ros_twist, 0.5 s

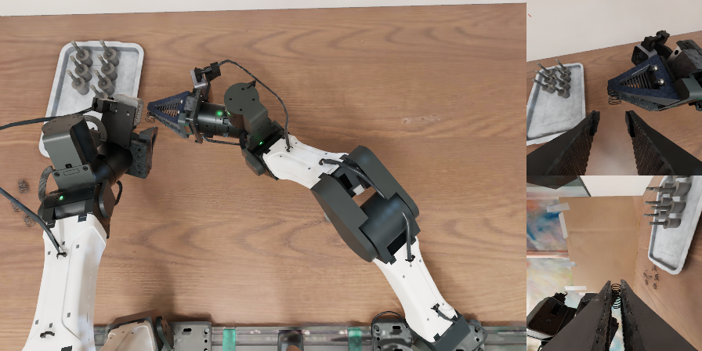R 403 242 180, 19 98 1, 1 1 -100, 15. L 358 261 189, 77 -23 -60, -30 -96 -1, 32. Camera 24 24 895, 33 3 -94, -1 -100 -3

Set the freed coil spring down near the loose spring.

right_twist: {linear: {x: 0.000, y: 0.000, z: -0.001}, angular: {x: -0.01, y: 0.00, z: 0.00}}
right_gripper: {position: 0.009}
left_twist: {linear: {x: 0.001, y: 0.000, z: 0.001}, angular: {x: 0.00, y: -0.02, z: -0.01}}
left_gripper: {position: 0.031}
